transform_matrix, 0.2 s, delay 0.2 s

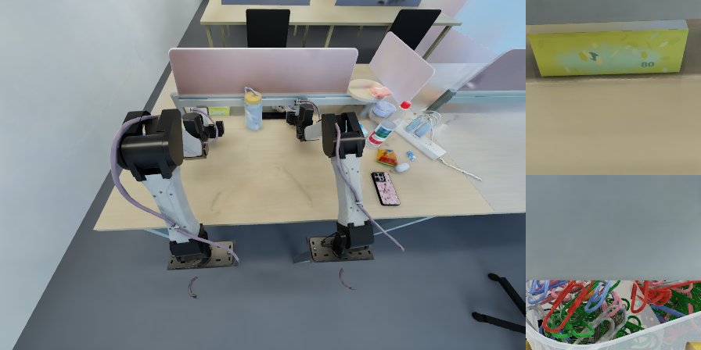R 675 -180 27, 96 0 -27, 0 -100 0, 57. L 540 263 84, 95 0 -30, 0 -100 0, 93. Camera -52 43 586, 52 -4 -86, -4 -100 2
right matrix: 0.274 -0.004 0.962 0.675 0.000 -1.000 -0.004 -0.180 0.962 0.001 -0.274 0.027; gripper: 0.057
left matrix: 0.301 0.002 0.954 0.540 0.000 -1.000 0.002 0.263 0.954 0.000 -0.301 0.084; gripper: 0.093

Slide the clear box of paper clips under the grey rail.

right matrix: 0.273 0.004 0.962 0.688 -0.002 -1.000 0.005 -0.181 0.962 -0.004 -0.273 0.022
left matrix: 0.303 0.004 0.953 0.540 0.002 -1.000 0.004 0.263 0.953 0.000 -0.303 0.084; gripper: 0.094
